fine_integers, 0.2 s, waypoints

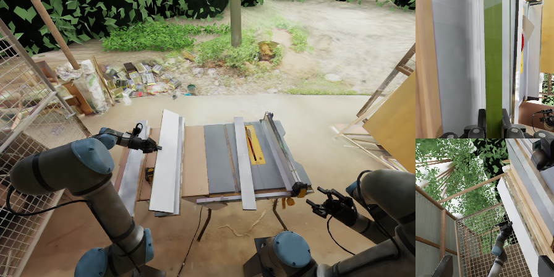R 209 -555 166, 67 74 8, -23 31 -92, 88. L 575 200 134, -1 -87 -50, -1 -50 87, 17. Camera -97 -63 970, 66 -3 -75, -8 -100 -2
20875,-55504,16650,-12705,7973,-2781,8760,57538,19982,13449,20899,-141,-17,1690

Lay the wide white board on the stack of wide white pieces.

20884,-55499,16647,-12706,7972,-2781,8759,57348,19990,12442,20883,-90,-118,306
